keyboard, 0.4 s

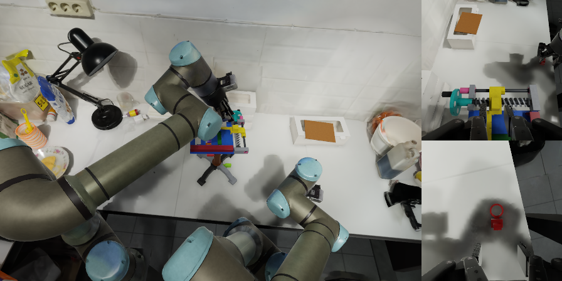R 329 969 343, 7 100 -1, -29 1 -96, 50. L 80 685 567, 48 88 5, 4 3 -100, 25. Camera 1053, 1 83 56, 100 -2 0

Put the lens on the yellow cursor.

R> d11 f16 s3 x20
